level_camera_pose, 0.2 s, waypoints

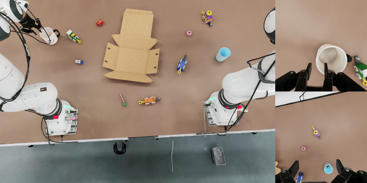R 542 656 874, 3 100 7, 99 -2 -13, 88. L -707 1010 762, 5 100 6, 87 -7 49, 34. Camera 1139, -1 95 31, 100 1 0
R635664469503600507599498487088 L323753441505600506587493549034

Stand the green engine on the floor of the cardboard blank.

R635664469503600507599498487089 L322752440503600504587495549033
